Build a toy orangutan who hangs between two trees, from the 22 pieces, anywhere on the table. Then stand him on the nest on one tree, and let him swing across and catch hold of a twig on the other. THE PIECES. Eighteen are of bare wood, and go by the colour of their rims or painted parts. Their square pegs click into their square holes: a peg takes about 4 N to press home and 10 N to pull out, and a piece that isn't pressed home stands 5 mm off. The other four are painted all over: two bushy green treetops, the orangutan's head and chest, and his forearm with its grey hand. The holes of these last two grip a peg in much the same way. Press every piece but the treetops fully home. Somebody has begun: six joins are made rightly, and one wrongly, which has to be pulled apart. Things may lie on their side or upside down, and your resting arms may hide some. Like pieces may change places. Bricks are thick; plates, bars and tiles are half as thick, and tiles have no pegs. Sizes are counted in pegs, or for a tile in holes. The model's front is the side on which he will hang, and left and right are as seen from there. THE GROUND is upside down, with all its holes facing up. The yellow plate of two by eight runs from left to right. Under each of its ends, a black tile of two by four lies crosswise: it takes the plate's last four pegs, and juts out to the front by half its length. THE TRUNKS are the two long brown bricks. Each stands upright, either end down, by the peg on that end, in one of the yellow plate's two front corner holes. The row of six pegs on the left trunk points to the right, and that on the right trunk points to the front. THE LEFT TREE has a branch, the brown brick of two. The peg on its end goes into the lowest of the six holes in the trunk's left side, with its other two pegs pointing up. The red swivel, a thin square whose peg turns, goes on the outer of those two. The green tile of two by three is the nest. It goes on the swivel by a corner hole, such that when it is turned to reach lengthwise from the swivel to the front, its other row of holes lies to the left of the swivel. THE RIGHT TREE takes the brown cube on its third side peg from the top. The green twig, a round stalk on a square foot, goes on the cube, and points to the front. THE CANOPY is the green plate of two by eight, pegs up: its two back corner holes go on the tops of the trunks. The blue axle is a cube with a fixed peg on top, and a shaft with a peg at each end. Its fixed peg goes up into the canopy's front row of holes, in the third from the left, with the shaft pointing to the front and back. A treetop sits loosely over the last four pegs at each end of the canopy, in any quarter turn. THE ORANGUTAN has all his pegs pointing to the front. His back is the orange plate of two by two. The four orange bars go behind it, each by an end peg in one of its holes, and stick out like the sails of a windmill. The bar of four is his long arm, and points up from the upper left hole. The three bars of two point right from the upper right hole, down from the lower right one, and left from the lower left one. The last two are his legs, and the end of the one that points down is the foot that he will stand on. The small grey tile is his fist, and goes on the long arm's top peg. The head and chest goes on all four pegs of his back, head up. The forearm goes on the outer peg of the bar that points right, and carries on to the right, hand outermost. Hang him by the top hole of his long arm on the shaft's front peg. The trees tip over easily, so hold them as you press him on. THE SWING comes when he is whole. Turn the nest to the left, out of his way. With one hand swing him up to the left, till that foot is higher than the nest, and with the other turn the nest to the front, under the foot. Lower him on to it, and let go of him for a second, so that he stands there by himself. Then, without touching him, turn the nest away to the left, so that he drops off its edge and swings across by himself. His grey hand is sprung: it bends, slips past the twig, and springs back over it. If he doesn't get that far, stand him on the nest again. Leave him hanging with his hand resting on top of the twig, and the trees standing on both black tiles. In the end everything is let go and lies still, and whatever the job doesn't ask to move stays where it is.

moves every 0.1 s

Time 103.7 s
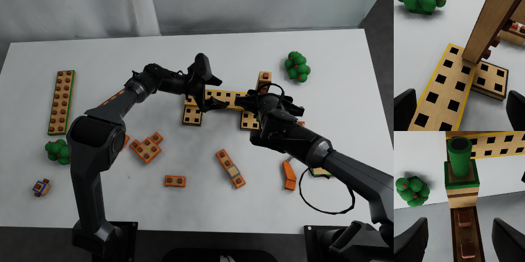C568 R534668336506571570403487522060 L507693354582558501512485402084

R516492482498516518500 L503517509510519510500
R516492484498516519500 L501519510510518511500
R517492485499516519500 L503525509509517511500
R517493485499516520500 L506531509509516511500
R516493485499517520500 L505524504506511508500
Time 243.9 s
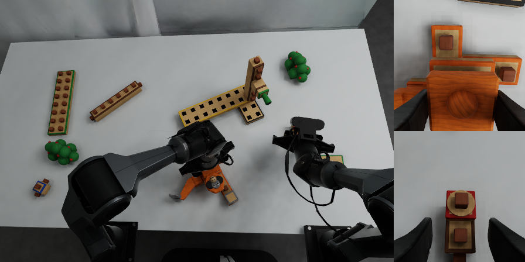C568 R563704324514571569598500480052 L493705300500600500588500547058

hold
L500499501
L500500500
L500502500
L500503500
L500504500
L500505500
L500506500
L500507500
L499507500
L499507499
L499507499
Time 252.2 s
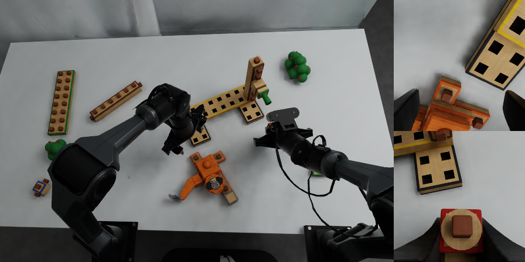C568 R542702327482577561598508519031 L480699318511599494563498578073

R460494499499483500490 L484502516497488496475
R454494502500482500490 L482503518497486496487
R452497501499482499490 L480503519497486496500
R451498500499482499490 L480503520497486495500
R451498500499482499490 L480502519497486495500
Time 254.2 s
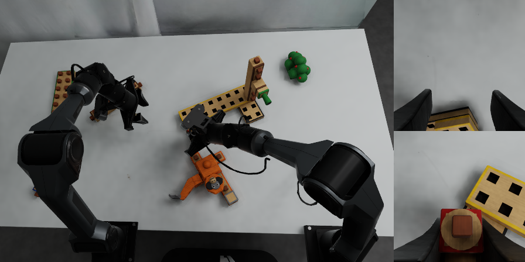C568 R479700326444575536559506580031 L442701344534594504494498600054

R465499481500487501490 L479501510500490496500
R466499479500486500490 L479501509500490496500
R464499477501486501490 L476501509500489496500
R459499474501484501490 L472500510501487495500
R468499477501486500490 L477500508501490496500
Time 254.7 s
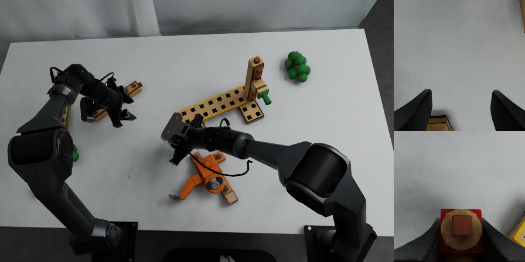C568 R465701320438574527544504590031 L431701347537592510477498597054

R468499475500487501490 L477500507501489496500
R466499473501486501490 L474501507501488496500
R461499469502484501490 L470501507501487495500
R469499473501487501490 L476501506501490497500
R471499471500486501490 L476500505501490497500
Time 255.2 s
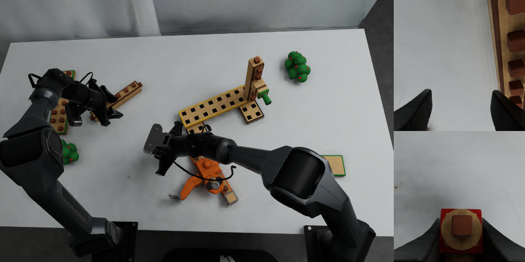C568 R452702312434573518529503596031 L419702349539590517462499592054

R470500469501485501490 L473500505501489496500
R467500466501484501490 L471500505502488495500
R472499469501487501490 L475500504501489496500
R478503473500489501490 L480502504501491497500
R484506478500491501490 L483504504501492497500
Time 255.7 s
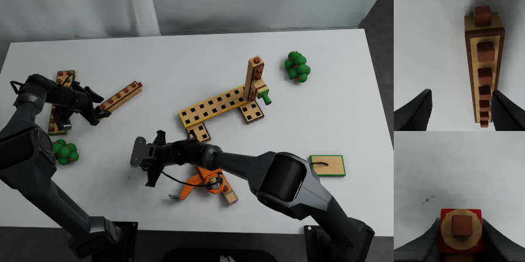C568 R442704304431572509514501599031 L409702351539589525448499586054

R486508480500492501490 L486506504501493497500
R488507481500493501490 L487505504501494498500
R489504483500494501490 L490504503501495498500
R490501485500494501490 L492503503501496498500
R490500487500495502490 L493503503501496498500
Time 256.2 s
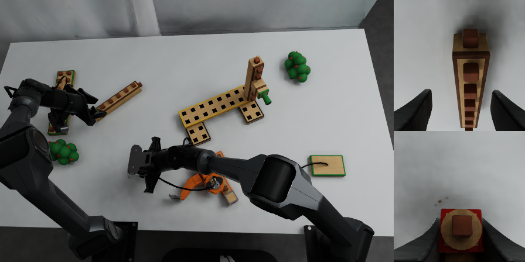C568 R439708300431572506508500600031 L404704351539587528442500581054

R491500487499495502490 L494503503501497499500
R491501486499495501490 L494503503501497499500
R491500486499495501490 L494503503501497499500
R493498487499496501490 L496502502
R495497489499496501490 L499501502
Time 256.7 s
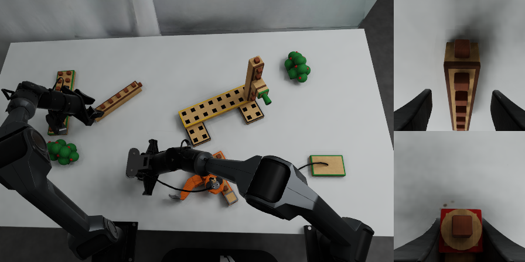C568 R437710298430572504505499600031 L401705352539587530439500579054

R496496490499497501490
R496495491
R497495491
R497495491
R497496492
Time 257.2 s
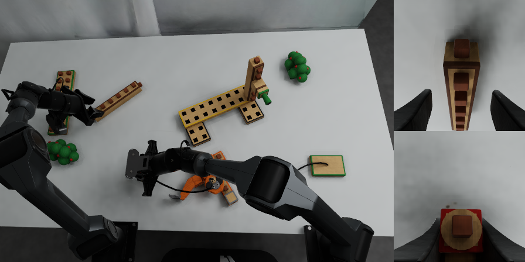C568 R437710297430571503504500600031 L401705352539587531438500579054

R498496495
R499496498
R499497500
R499497500
R499497501
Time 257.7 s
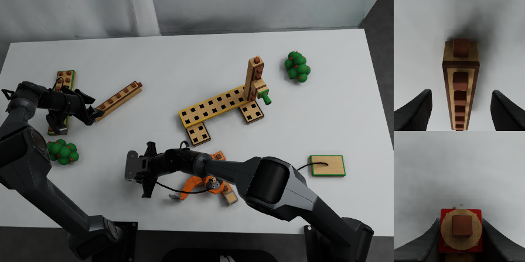C568 R436710296430571502503501600031 L401705352539587531438500579054

R500498500
hold
hold
hold
R501505500
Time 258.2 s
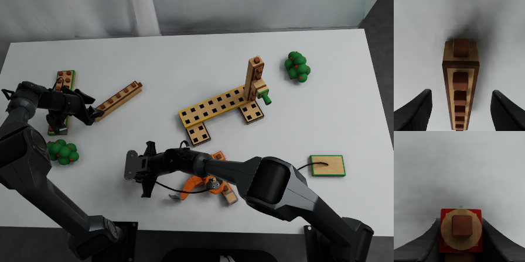C568 R436709296430571502503500600031 L401705352539587531438500579054

R500508499
R500510499
R501513499
R502517500
R502517501
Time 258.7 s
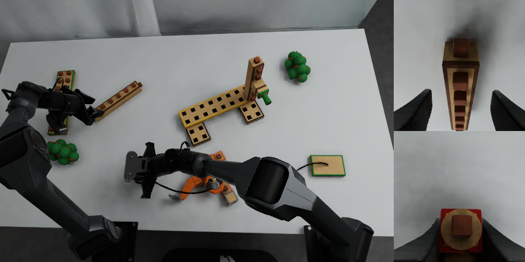C568 R435710295429570501502501600031 L401705352539587531438500579054

R503515501
R503512501
R503510501
R503510501
R504510501
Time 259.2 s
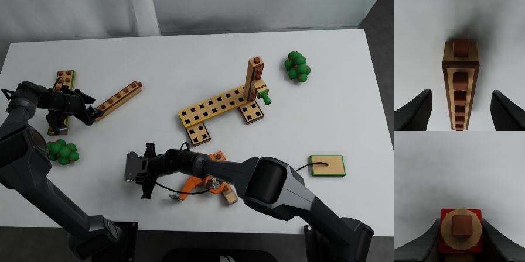C568 R435711296429570501502500600031 L401705352539587531438500579054

R503509501
R503507500
R502505500
R502505500
R502505500
R502504500
R502504500
R502504500
R502504500
R502504500
R502503500
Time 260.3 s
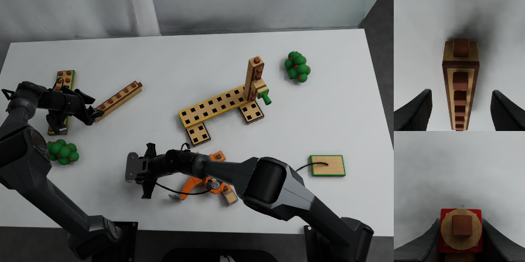C568 R435712296429570502503500600031 L401705352539587531438500579054

R501503500
R501503500
R501503500
R501503500
R501502500
R501502500
R501502500
R501502499
R501502499
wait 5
R501502500499500499522 L504508503
R501501500499500499522 L507514505
R500500499499500500518 L508517506
R494487501501500503500 L508513504
R495488502 L508512502
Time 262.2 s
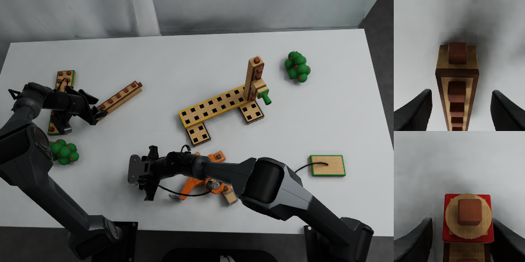C568 R437716295431573501503501600052 L403709354539587531438499578054

R495489502 L508512502
R495489502 L507512502
R496490502 L507511501
R496490502 L507510501
R496491502 L507510501
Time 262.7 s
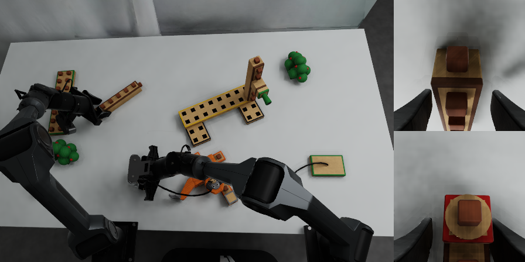C568 R437715295431572501503501600052 L404712356539587532438499578054

R496492501 L507510501
R497494501 L506508500
R498496501 L505506499
R499499500 L504504498
L503503498
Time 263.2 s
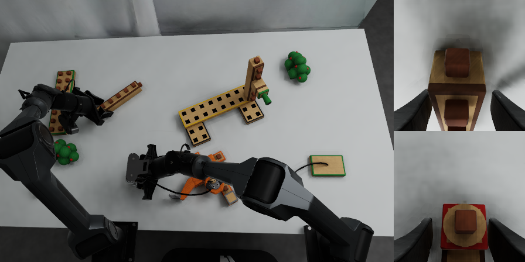C568 R436713295430571502503501600052 L405714356539587532438499578054

L503503498
L503502498
L502501499
hold
hold
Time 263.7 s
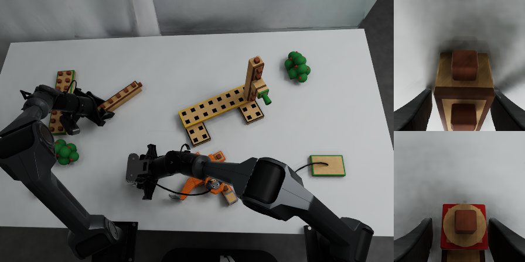C568 R436713295430571502503501600052 L406715356539587531438500578054

hold
L500500500500500499460
L500500500500500499460
L500500500500500500461
L499500500500500500470
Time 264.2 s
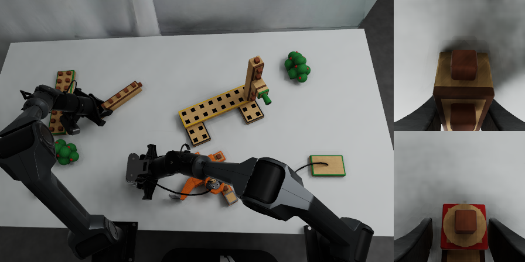C568 R436713295430571502503501600052 L406715356539587531438500578031

L499500500500500500470
L499500500500500500470
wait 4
R510490501 L502486500501502500490
R520479501 L504473501501503500490
R525470502499501501500 L510468503504507501490
R526466505499502502500 L514467507507510502490
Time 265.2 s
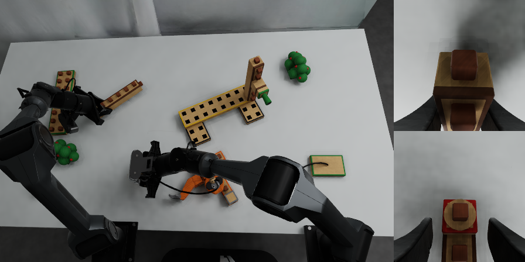C568 R440705296429570503504500600052 L408710355541586530441500581031

R526466505498502503500 L519470509509513502490
R520477503 L516477507507510502490
R518477503498502502500 L517480507507510502490
R519473503497503503500 L518481508509511501490
R521468504497504504500 L521480509510513501490
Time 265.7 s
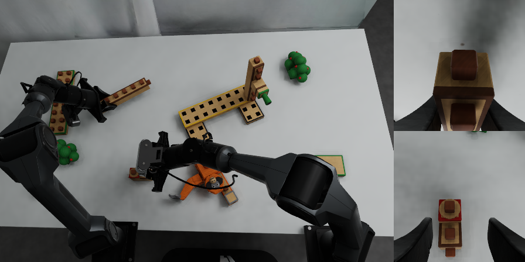C568 R447691298425566505507501600052 L414706357544585530454492588031

R516476504497503503500 L517482508508510501490
R518477505496504503513 L518482507508510501490
R521476507495505503513 L519480508509511501490
R525472509494506504506 L522479509511513502490
R519479507495505503500 L518481507509510501490
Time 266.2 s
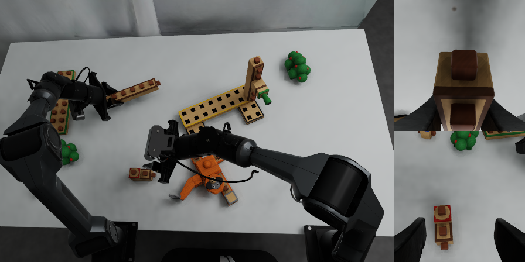C568 R454678302421560508513504599064 L421703359547582531468483593031

R520484512492506503500 L518481507509510501490
R523487518489508503500 L520480507510511501490
R527485524487510504500 L523479506511513501490
R529484527487511505500 L526478506511514501490
R529484526487511506500 L526478505511514501490
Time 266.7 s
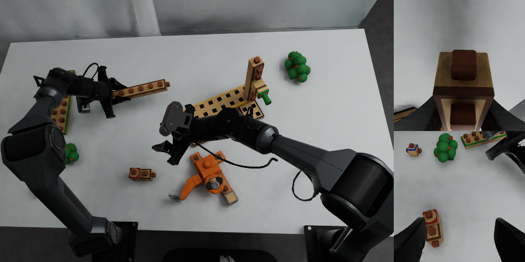C568 R463669312418556512525516596064 L429699361551580532484473595031

R529485525486510506500 L526479505511514501490
R529484524486510506500 L526478505512514501490
R530484523487510507500 L525478504512514501490
R530482523487510507500 L525477504512514501490
R521489514491506505500 L519481503509510500490
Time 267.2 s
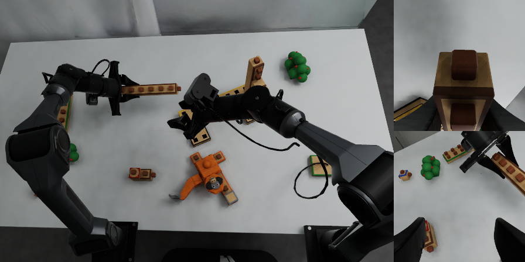C568 R475661324415549517536533587064 L438695361556577531502461592031

R521491515490506505500 L519481502509510500490
R524490518489507506500 L521479503511511500490
R528487523488508508500 L525477502512513500490
R523497530487508507500 L527477501512513500490
R515508533488507505500 L527477500512513500490
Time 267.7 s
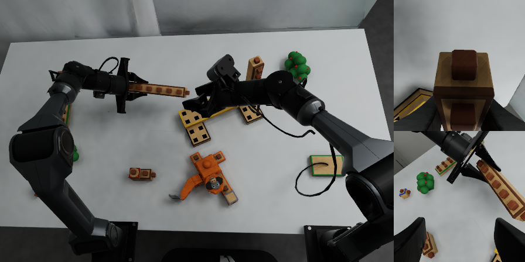C568 R485657333413544520542547578064 L446692361561574530516451586031

R510519535487506504500 L526477500512513500490
R506519523490504502500 L519481500509509500490
R499522521491503502500 L519481499509510500490
R492526523492502502500 L521480499510511500490
R488531526491502502500 L525478498512513499490
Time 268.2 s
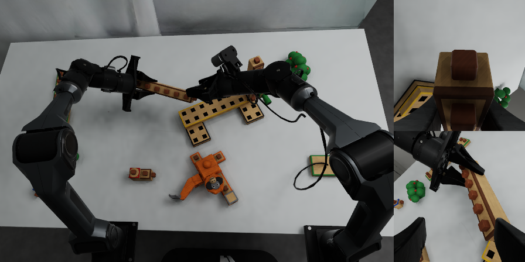C568 R486665345412544520544557569064 L453688361564571528529443577031

R493524519492502501500 L519479499510509499490
R497514509495501501500 L523477498512511499490
R499505502497500501500 L529475497514514499490
L533474495516516499490
L532475494515516499490
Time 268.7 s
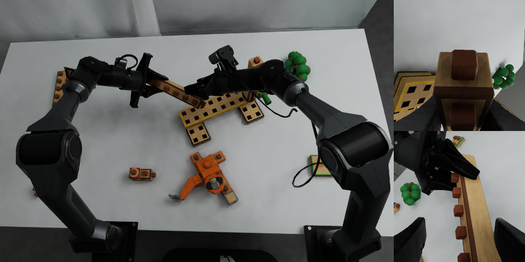C568 R484670348412544519545560566064 L463683360570566527541432561031

R500503500 L526476494513513499490
R501502500 L518481495509509499490
L515482496507507499490
L514483496507506499490
L514482497507506499490
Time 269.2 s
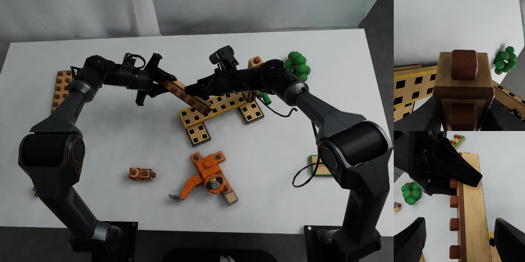C568 R484670348412544519545561566064 L469681358573564524548427549031

L513482497507506499490
L512482497507505498490
L512482498507505498490
L512482498507505498490
L511484497506504499490
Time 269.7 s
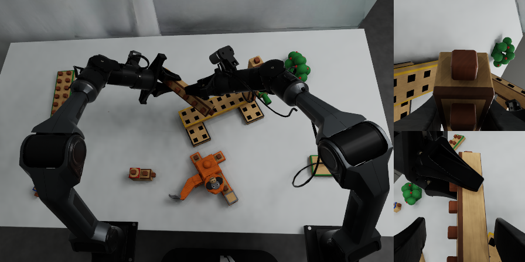C568 R484670348412544519544561566064 L472679357575562523550424542031

L508484498505503499490
L506485499504502499490
L504487499503501498490
L504487499503501498490
L504487499503501499490
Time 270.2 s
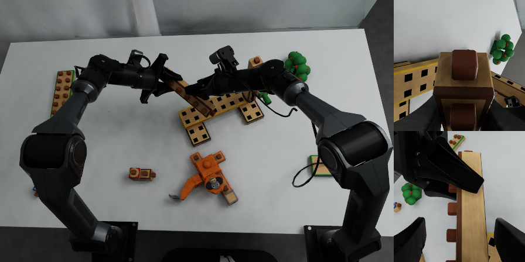C568 R484670348412544519544561566064 L473678357575562523551423539031

L503487499
L503490499
L503493500
L502496501
L501498501
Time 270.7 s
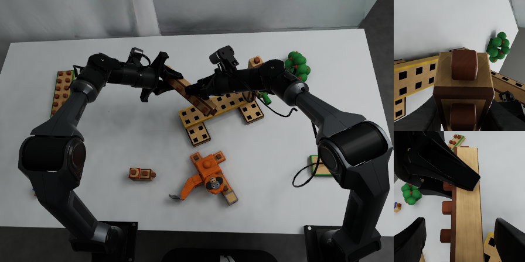C568 R484670348412544519545561566064 L474676357576561524551422537031

hold
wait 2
R491504502499500501500
R484507503499500503500
R481508503499500503500
R485505501
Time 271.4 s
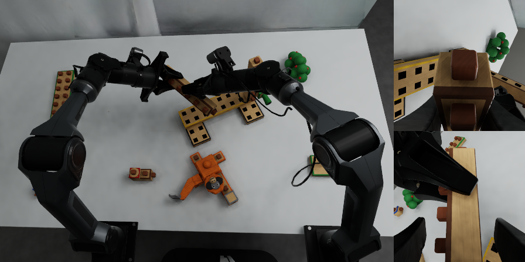C568 R481672349411542518543564563064 L474675357576561524551422538031

R486504501
R487503502501500501500
R487504502
R488504501
R489504501501500501500
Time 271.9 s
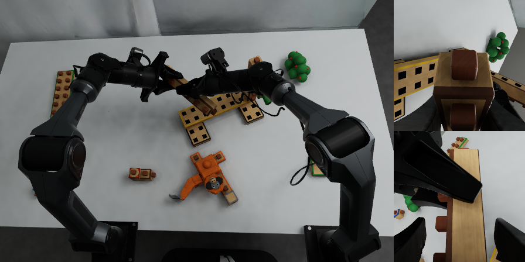C568 R477674350410540518542565563064 L474675357576561524551422538031

R489504501
R489504501
R492502501
R494501500
R496500500
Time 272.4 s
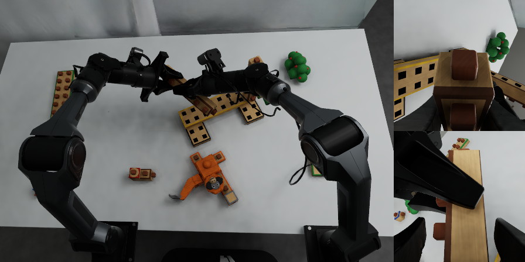C568 R475675351410540518541566563064 L474675357576561524551422538031

R497501499
R497501499
R497501499
R497501499
hold
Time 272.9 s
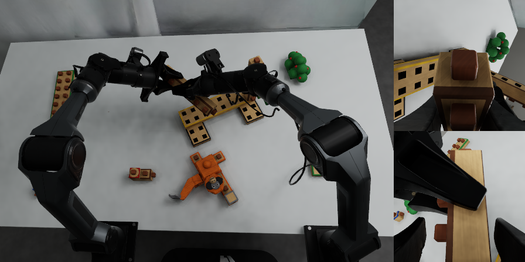C568 R474675351410540518542565563064 L474675357576561524551422538031

hold
hold
R500500500500500501460
R500500500500500501460
R500500500500500500460
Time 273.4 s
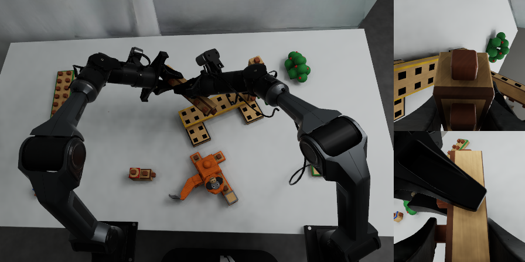C568 R474675351410539519542565564043 L474675357576561524551422537031

R500500499499500500460
R500500499499500500460
R500500499499500500460
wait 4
L500500500500500499522
L500500500500500499522
